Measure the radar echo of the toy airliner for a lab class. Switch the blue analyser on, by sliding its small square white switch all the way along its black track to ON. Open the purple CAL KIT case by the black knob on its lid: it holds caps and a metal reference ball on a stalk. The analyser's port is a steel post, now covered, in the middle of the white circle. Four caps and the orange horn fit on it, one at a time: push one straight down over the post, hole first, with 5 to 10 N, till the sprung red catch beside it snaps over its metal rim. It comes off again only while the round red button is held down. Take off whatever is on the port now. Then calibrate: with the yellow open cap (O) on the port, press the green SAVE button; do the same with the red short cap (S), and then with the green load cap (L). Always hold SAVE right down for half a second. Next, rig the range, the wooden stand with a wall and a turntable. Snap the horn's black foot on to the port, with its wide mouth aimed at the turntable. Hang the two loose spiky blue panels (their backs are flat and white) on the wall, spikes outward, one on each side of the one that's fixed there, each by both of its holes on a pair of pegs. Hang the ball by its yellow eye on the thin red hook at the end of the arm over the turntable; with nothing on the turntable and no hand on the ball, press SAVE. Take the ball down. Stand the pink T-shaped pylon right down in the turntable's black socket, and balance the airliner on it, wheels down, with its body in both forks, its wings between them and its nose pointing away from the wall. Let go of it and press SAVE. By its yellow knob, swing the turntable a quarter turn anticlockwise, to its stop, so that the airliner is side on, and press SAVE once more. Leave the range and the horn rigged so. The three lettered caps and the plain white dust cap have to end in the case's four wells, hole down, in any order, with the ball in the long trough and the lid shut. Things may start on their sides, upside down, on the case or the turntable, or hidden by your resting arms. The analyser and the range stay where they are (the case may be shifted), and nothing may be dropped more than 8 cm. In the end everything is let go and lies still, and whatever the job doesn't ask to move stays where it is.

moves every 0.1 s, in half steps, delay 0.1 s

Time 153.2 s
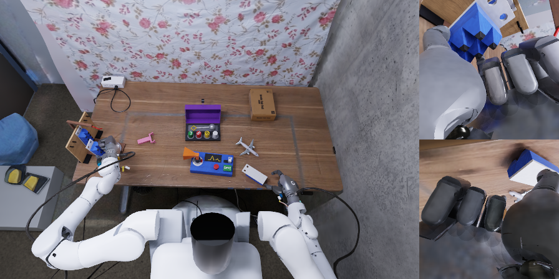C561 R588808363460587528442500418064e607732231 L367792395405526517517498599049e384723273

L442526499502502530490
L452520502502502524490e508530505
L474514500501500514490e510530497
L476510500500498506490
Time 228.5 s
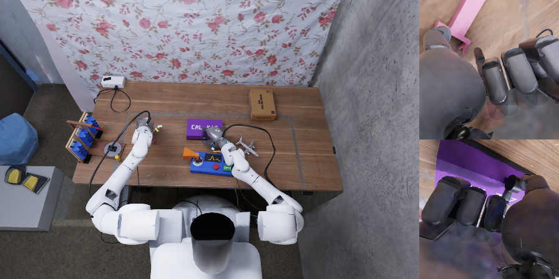C561 R501811427466592518496517402020e591766315 L423813431461591489471499596045e404752314

R496502494
R496502494
R496502496498500500514
R496502496
R496502494498500500496
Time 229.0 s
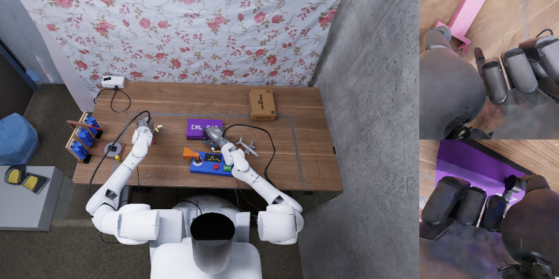C561 R501811427466592518495517402024e591766315 L423813431461591489471499596045e404752314

R492498497500498502492
R492496499
R494496499
R496496498
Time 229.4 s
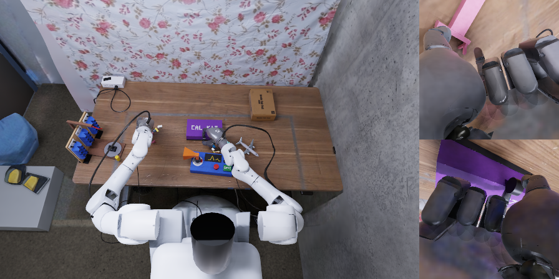C561 R501812426466593517496516401023e591766315 L423813431461591489471499596045e404752314

R496496500
R496496500500500500520
R498496500500500500520
R500496502502500500511
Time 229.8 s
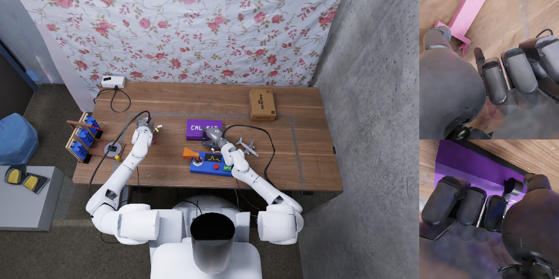C561 R500812426466593516496516401033e591766315 L423813431461591489471499596045e404752314

R504498506
R506500505
R504500504
R504500504
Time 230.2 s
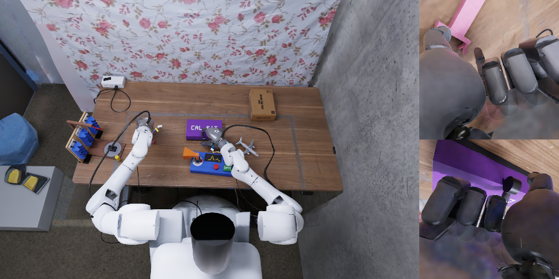C561 R500811426466592517496517401038e591766315 L423813431461591489471499596045e404752314

hold
hold
hold
hold
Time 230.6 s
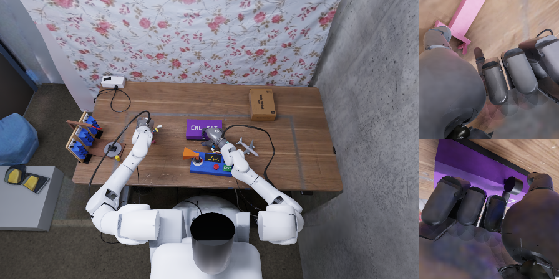C561 R501811426466592517496517401038e591766315 L423813431460591489471499596045e404753314

R506480498 L492520497498498502500
R513462493 L483538493
R515450491 L481552490
R513454489 L483552487498498500500
R507472491 L491536489
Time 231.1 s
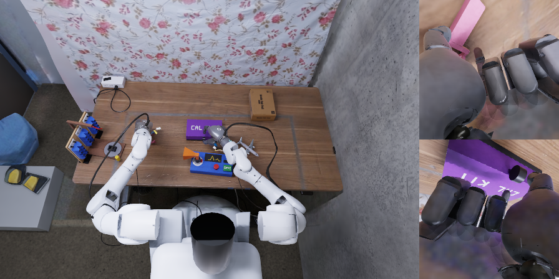C561 R503804425466593517496517402038e594765315 L419819431459591488469499595045e405753313

R501490494 L497522492
R498502494 L498516496
R498504494 L498512498498500500478
R498502496 L502508498498500500478
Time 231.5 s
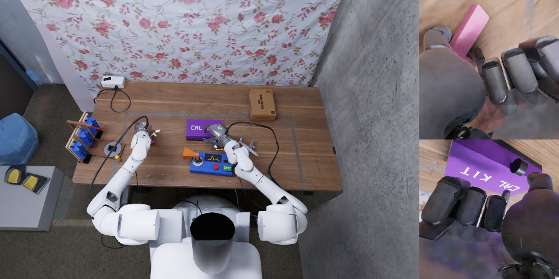C561 R504802425466592518496517402038e595764314 L417823430459590487469499595038e405754312

R498502496 L504502500498500500492
L504502500
L504502500
L504502500
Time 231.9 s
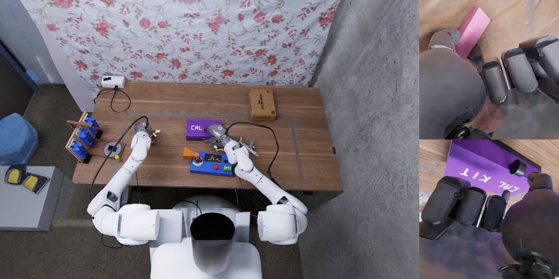C561 R504802425466592517496517402038e595764314 L417824429459590487469500595023e405754312

hold
L502502500500500500478
L502502500500500500478
L502502498500500500480
L500502498500500500480
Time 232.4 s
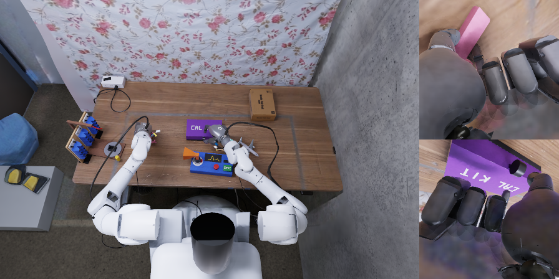C561 R504802424466592517496517402038e595764314 L418824430459590487469500595023e405754312

L500500498500500500480
L500488498
L500480500
L498474502
L496472504
L495474506
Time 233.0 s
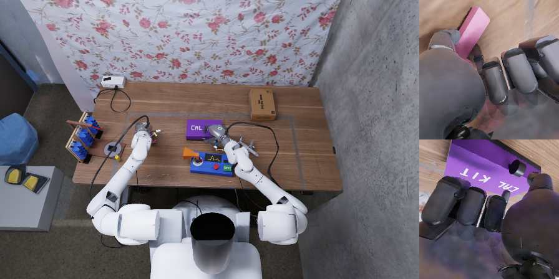C561 R504802424466592517496517402038e595764314 L419821429459590486469501595023e405754312

L495476506
L494476504
L496476504
L496482504
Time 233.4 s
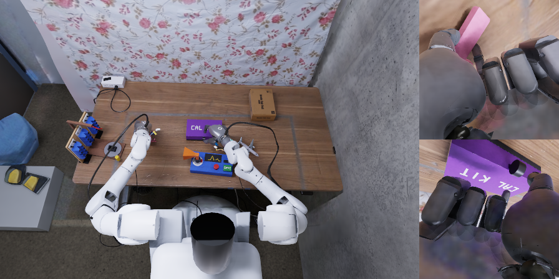C561 R504802424466592517496517402038e595764314 L418818429459590486469501595023e404753312

L496488504
L496492504
L494492504
L494492504
L496494504
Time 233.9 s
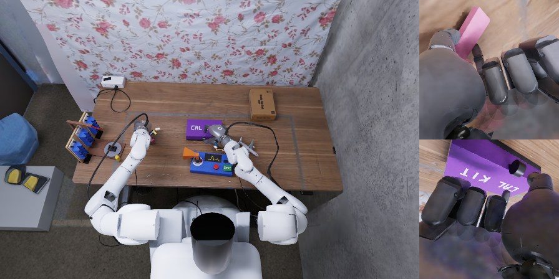C561 R504802424466592517496517402038e595764314 L418817429459590486469500595023e403752312

L498496502
hold
hold
hold
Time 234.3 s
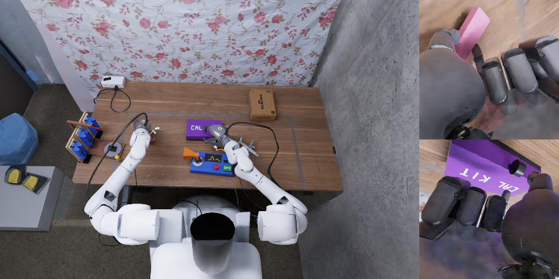C561 R504802424466592517496517402038e595764314 L418816429459590487469500595023e403752312

hold
R530504496500510496500 L513492507509496491490
R560508493501522494500 L523482516519494484490
R562510493503522494500 L525484512519494484490
R561510491503522494500 L525490508519494484490
R568508492503524494500 L525490510523494482490
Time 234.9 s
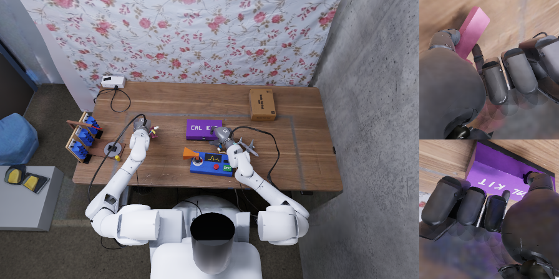C561 R514804423472593522484518403038e597765309 L421813432467594496465491593023e404754309

R562508493502522496500 L523492508519496484490
R562508493503522494496 L516494505519496484490
R570508492503524492500 L515490509523494484490
R561510491503520494500 L510496505519494486490
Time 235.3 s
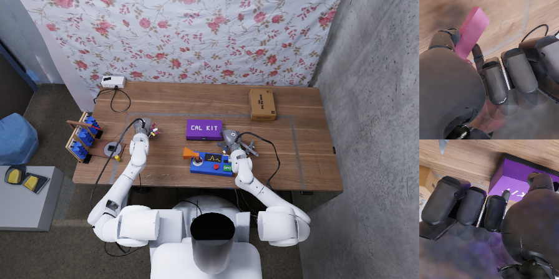C561 R525805422479594527471521406038e597766304 L425810435477597509461483591023e406758304

R559510489503520494500 L508498503519496484490
R570508492503524494500 L504496506523496484490
R562508493501522494500 L500498502519496486490
R560508493503522494500 L496502500519496486490
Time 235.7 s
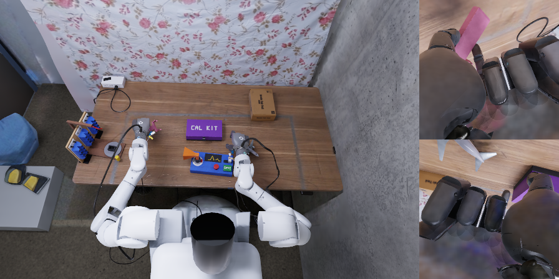C561 R539807420489594532457525413038e598767299 L426807437487596526455471585023e409761298

R566510493503524494500 L488498503523496484490
R559514491501520494500 L486502499519496486490
R562512493501522494500 L478506498519494486490
R570510494503524492500 L474502500523494484490
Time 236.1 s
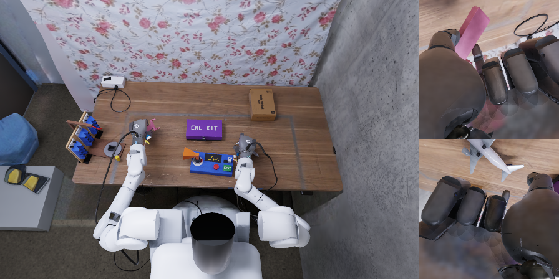C561 R551809419498594535445528421038e596769296 L424805439495591540450463578023e412764293

R564512493503522494500e474516474 L474504498517494487490
R534508495502512496500e474514474 L461504495519494482490
R514508497 L452498496526492478490
R508502501 L429504488526488476490
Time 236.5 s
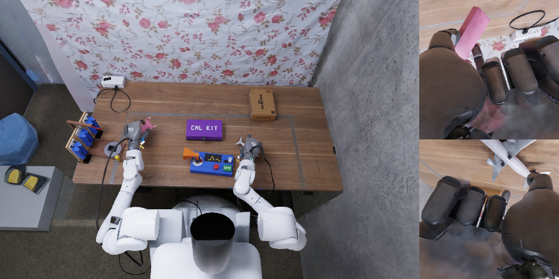C561 R560810417505593536437531429037e592771293 L419804439504584555443457570023e414766290

R504498504 L424506484524486474490
Re485508483 L422504480522484472490
Re482508481 L424504476520484472490
R506504498 L448506482511490483490
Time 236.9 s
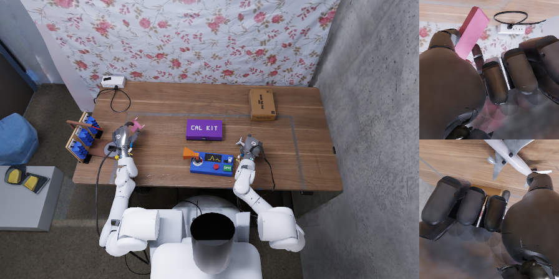C561 R560810418506593537438532429037e591771292 L404803436513571570429458556023e417767288

R506500500 L450506478508488481490
L446500472512486475490
L454506474508488481490
Re483506483 L453506470506486481490
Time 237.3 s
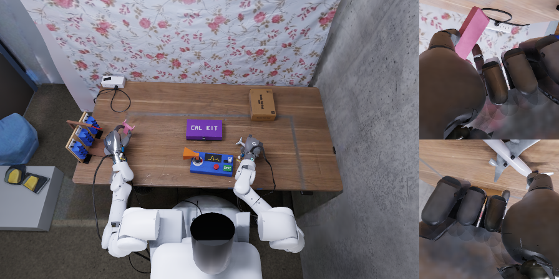C561 R561810418506593536437532429037e590772291 L395802433516563576419464547023e418768287

Re483506483 L449500464510482475490
R502506498 L459502469506486481490
L463502463504486480490e506502473
L460498457506482475490e509502465
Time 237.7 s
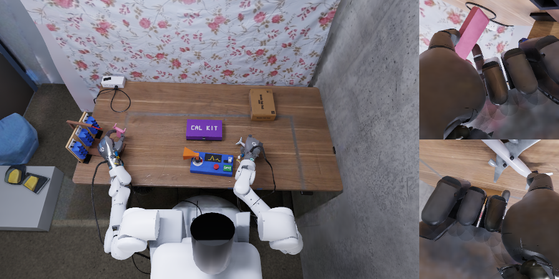C561 R561810418506593536437532429037e588772290 L384802427517556581410475536023e420769284

L469502464502486482490
L479502466501488484490
L479498466501486484490
L479500464501486484490
